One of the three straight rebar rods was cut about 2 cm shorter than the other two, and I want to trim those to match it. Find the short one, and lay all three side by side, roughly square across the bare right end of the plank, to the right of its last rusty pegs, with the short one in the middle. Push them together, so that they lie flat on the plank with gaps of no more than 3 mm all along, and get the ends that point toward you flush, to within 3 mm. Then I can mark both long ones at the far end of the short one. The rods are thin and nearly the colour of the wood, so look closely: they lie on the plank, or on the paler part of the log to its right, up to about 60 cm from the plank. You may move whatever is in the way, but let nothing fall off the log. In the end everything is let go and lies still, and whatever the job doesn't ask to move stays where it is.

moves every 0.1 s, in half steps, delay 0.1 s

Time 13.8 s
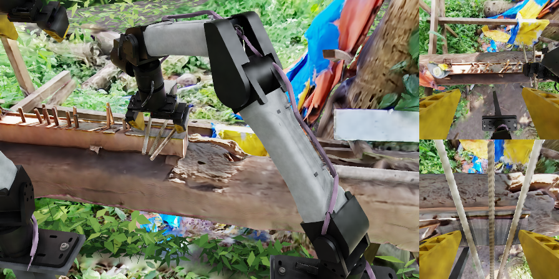C535 R468613420503597526599501484087 L410554416505588547599501487094

hold
hold
R501500498498500499482
R501500498498500499482
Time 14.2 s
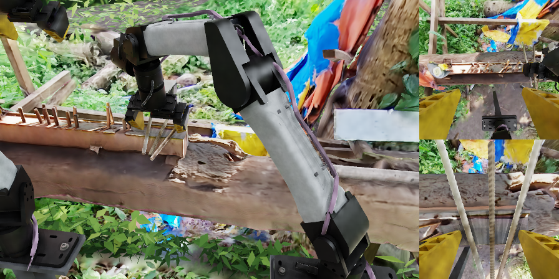C535 R468613420503597526599502484083 L410554416505588547599501487094

R501500498498500499490
hold
hold
hold
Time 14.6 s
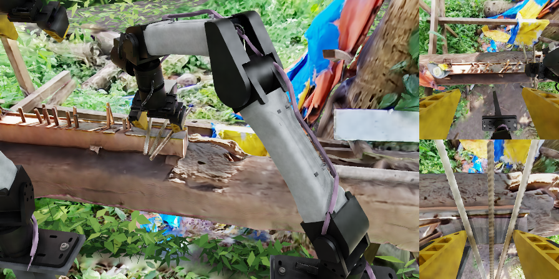C535 R468612420503597525599501484070 L410554416505588547599501487094

R499502502500500500480
R499502502500500500480
R499506502500500500489
R502508501
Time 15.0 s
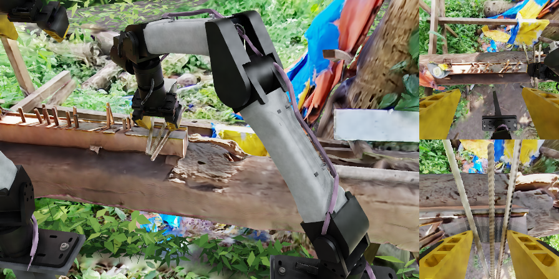C535 R468612420502597525599502484051 L410554416505588547599501487094

R502508501
R502508501
R502508501498500499467
R502508501498500499467
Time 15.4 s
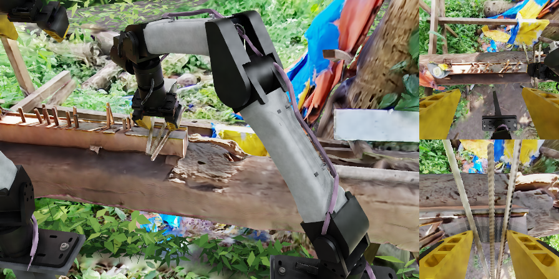C535 R468611420502597526599502484043 L410554416505588547599501487094

R501510498498500499483
R501510498
R503510500
R502508501
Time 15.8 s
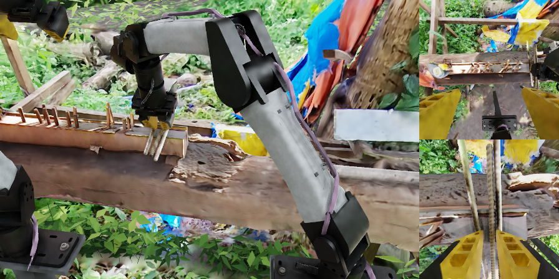C535 R468611420502597525599502484018 L410554416505588547599501487094

R500508497
R499506492
R500506490
R501506488
R501506488
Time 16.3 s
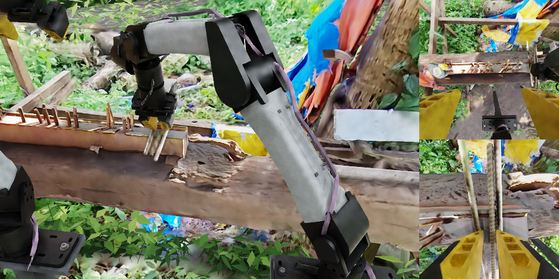C535 R468612420502597526599502484018 L410554416505588547599501487094

R501506488
R501506488498500499517
R501506488497500498517
R503506490497500498510
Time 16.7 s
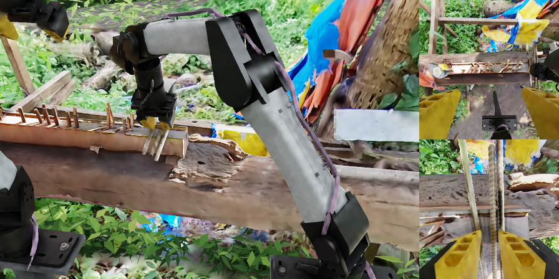C535 R467611420501596527599503484030 L410554416505588547599501487094

R507508490495500496500
R507508490495500496500
R507508490495500496500
R507508490495500496500
R507508490495500496500
R507502490495500496500
R507496490495500496500
R507482490495500496500
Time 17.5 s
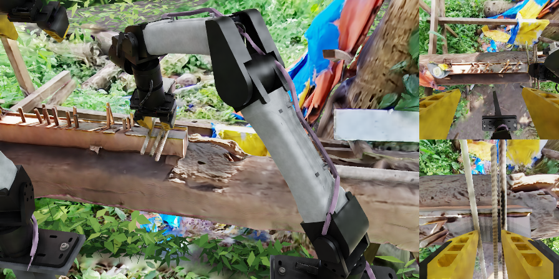C535 R467611420501596528599504484034 L410554416505588547599501487094

R507468490495500496500
R503454465496500495489
R490440450503500500489
R481448419513500502485
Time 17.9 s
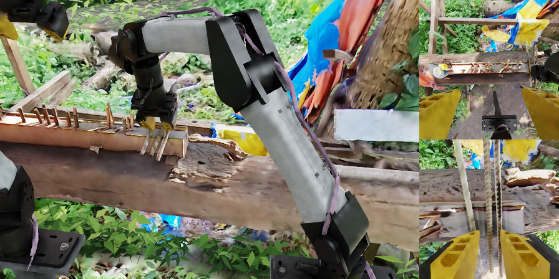C535 R468611416504597523599499484028 L410554416505588547599501487094

R478448399525500503490
R475450397534502508488
R464452411540504513492
R463472435541508515488
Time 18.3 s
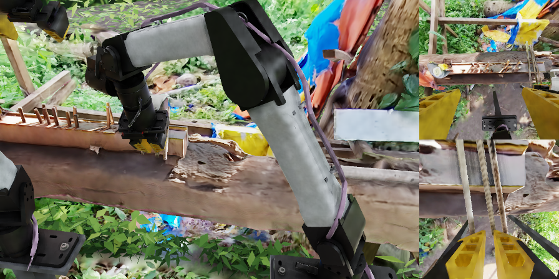C535 R467611394509596525599493489009 L410554416505588547599501487094

R466488455539510514493
R473498490533510517500
R475500517527510517500
R477492538523508519500
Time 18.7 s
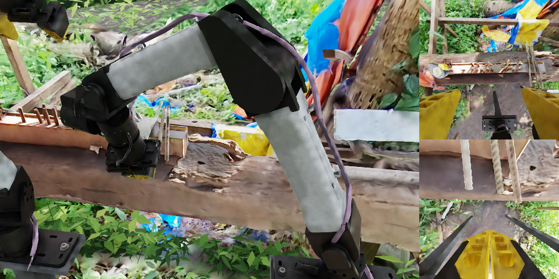C535 R465618380511594533599492489000 L410554416505588547599501487094

R476486542521506518500
R476478539518504516500
R479472535518504513500
R481468533516504512500
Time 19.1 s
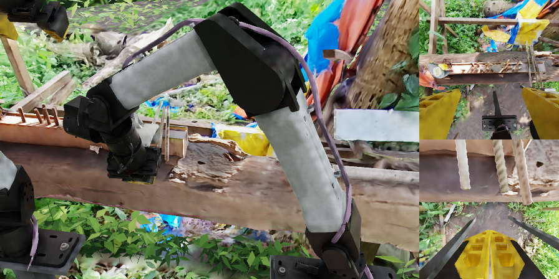C535 R464621381508593536599497487000 L410554416505588547599501487094

R485468531514504511500
R487470528513502510500
R489470529514502508500
R489470524511502508500
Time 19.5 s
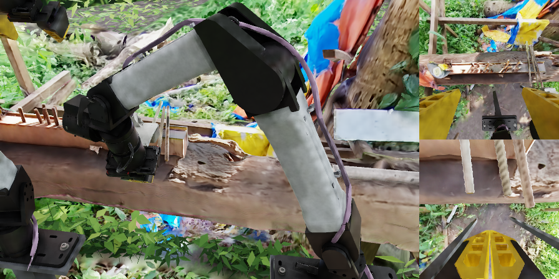C535 R463620383507592538599498486000 L410554416505588547599501487094

R490472517508502506500
R489474512505500506500
R490478507504500505500
R496486502
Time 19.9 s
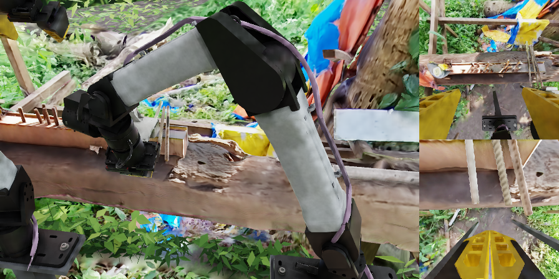C535 R462618385506591541599500485000 L410554416505588547599501487094

R498494499
hold
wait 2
R502502497
R501502498
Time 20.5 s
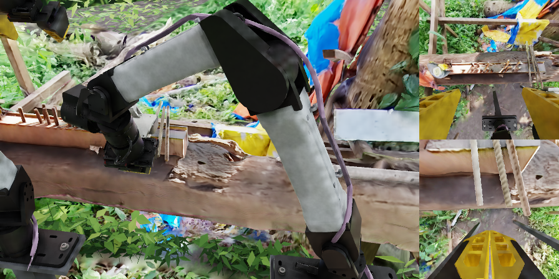C535 R462617385505591542599502485000 L410554416505588547599501487094

hold
hold
R501504498
R501506498
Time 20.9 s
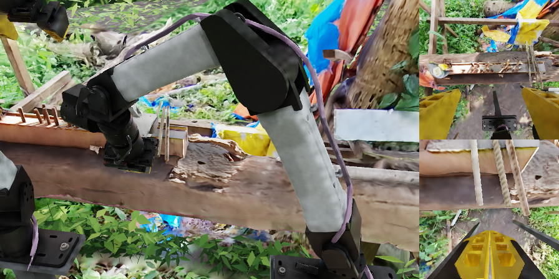C535 R462616385505591542599502485000 L410554416505588547599501487094

R501476498497498500514
R501446498494498501512
R503420517490496503527
R506404532486496502518
R518432560482494501523
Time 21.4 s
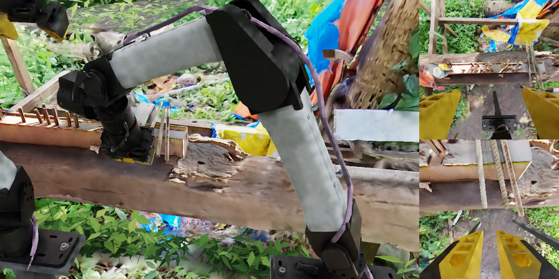C535 R461608388503591541599503484024 L410554416505588547599501487094

R526468576478490496514
R530510584473486493519
R523538587470484490513
R517556582469482492521
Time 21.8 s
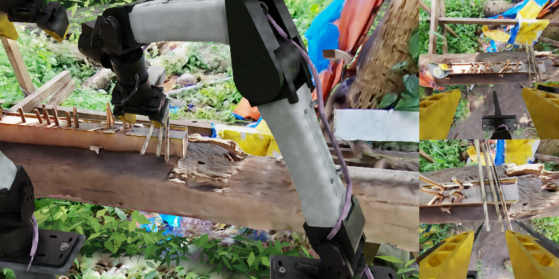C535 R464597404500593537598507483051 L410554416505588547599501487094

R512558578469480495514
R508566556475482494508
R503576537481484496500
R500576510484488495500
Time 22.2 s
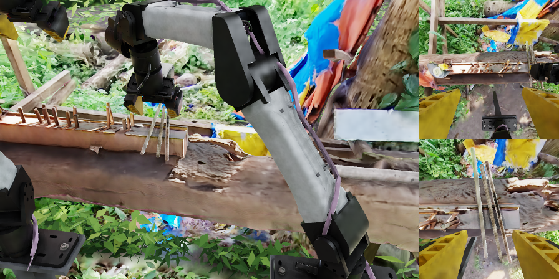C535 R467602420500596528599504486068 L410554416505588547599501487094

R493570500487490498500
R491562496491492498500
R490560497491492498500
R488552496493494500500
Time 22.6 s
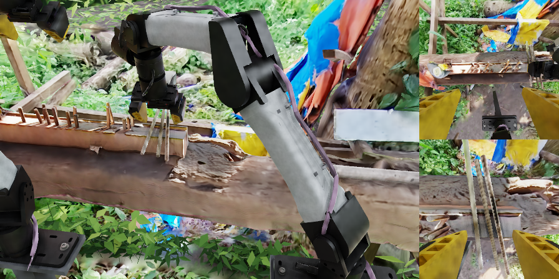C535 R468608421502597525599501488069 L410554416505588547599501487094

R488542496494494501500
R491540496494496501500
R492538494493496500500
R489532494494496501500
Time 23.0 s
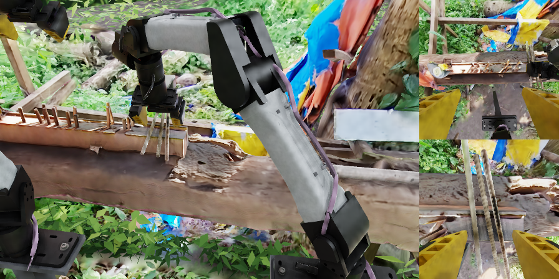C535 R468610421502597524599501489069 L410554416505588547599501487094

R491530496494496501500
R492530494496496499500
R496526495494498498500
R498516496
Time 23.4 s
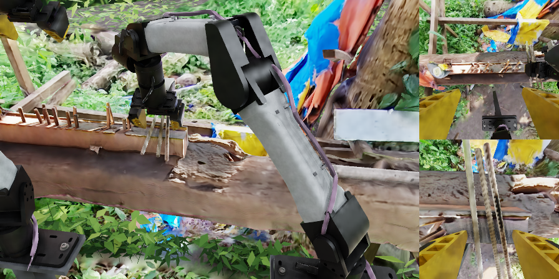C535 R467612420501597523599502490069 L410554416505588547599501487094

R498504499
hold
hold
R499498502500500500487
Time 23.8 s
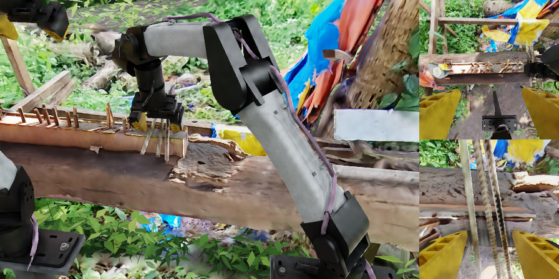C535 R467614420501598522600501490069 L410554416505588547599501487094

R499498502500500500487
R502498501500500500492
hold
hold
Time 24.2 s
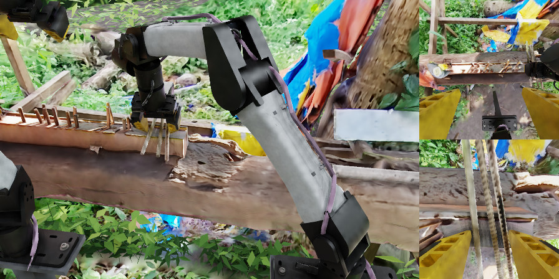C535 R467614420501598522600502490056 L410554416505588547599501487094

hold
R500498500500500500488
R500498500500500500488
R500498500500500500493
hold
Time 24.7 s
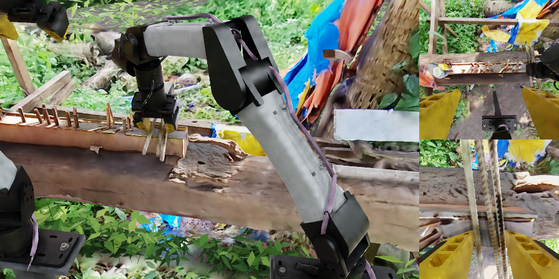C535 R467614420501598522600501490045 L410554416505588547599501487094

hold
hold
R500498500502500501488
R500498500502500501488
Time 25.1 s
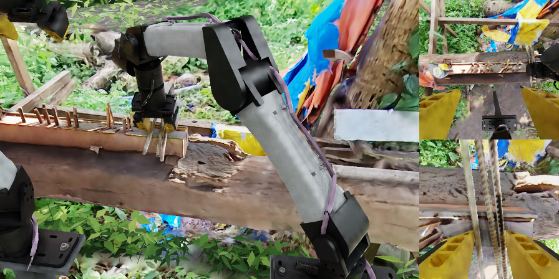C535 R467614420501598522600501491042 L410554416505588547599501487094

R500498500502500501494
hold
hold
hold
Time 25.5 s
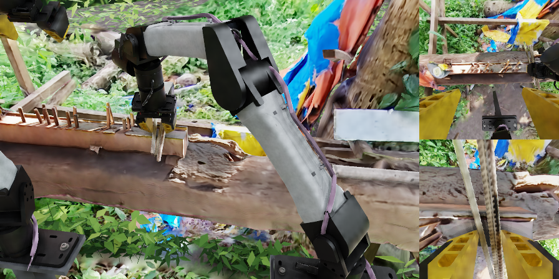C535 R467614420501598521600501491034 L410554416505588547599501487094

R500498500500500500487
R500498500500500500487
R500498500500500500492
hold
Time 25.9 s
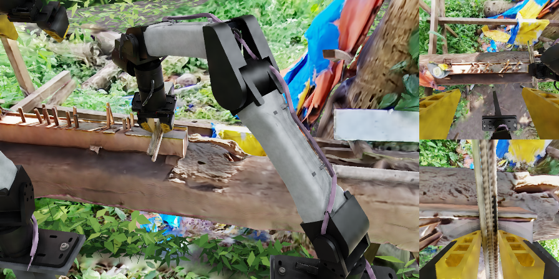C535 R467614420501598522600501491024 L410554416505588547599501487094

hold
hold
R501498498500500500507
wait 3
R501498498500504500500
R501498496500506500500
R502498494500508500500
R502498494500512500500
R503498492500512500500
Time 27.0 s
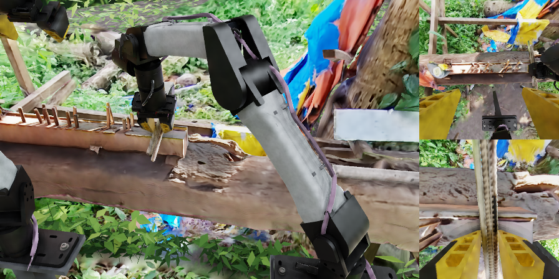C535 R467614420501598522599502490024 L410554416505588547599501487094

R502498491501512498500
R500498493501510498500
R500498493501508498500
R500498493498504499514
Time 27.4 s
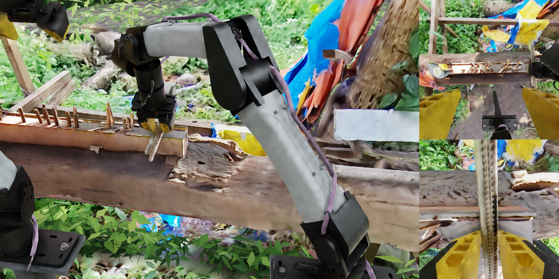C535 R467614420501597522599502485024 L410554416505588547599501487094

R500498493498504499513
R499498492498502499508
R499498494
R498498496
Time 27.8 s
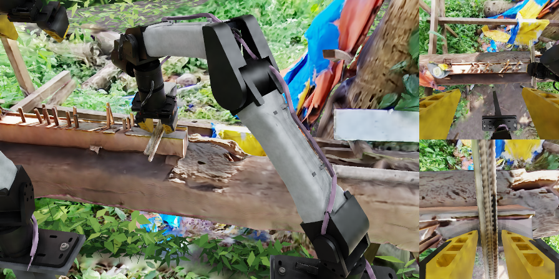C535 R467614420502597522599502483036 L410554416505588547599501487094

R498498496
R500498497
R498498499
R499490502
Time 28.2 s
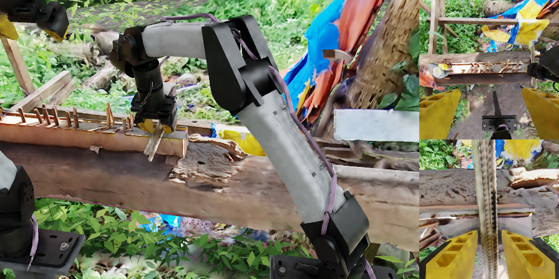C535 R467614419503598522599501483036 L410554416505588547599501487094

R499482502
R496468505
R496460505
R496450492
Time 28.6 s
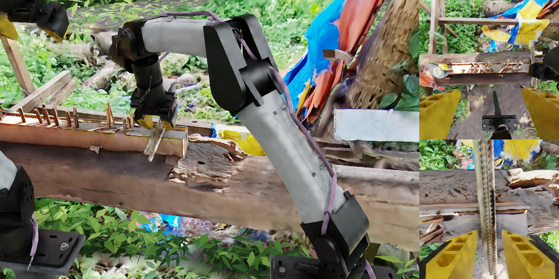C535 R467610419502598522599501484036 L410554416505588547599501487094

R499450477
R499466444502500497490
R497470420510500497490
R493480405517500497485
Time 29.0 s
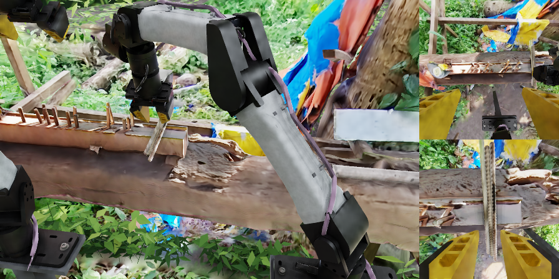C535 R467604413504598521599499485030 L410554416505588547599501487094

R481482414528500503491
R476494428532502507487
R477504433534504508491
R478514442534506508486
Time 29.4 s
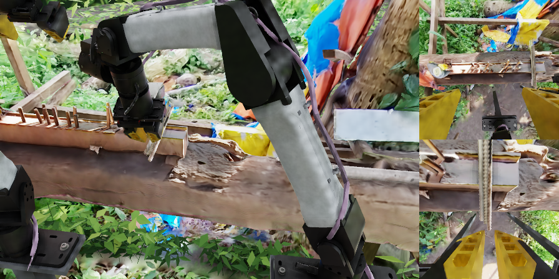C535 R466604393506596526599496490012 L410554416505588547599501487094

R479520445536506509490
R482534477530508510500
R486544505522510511500
R487542530516510512500
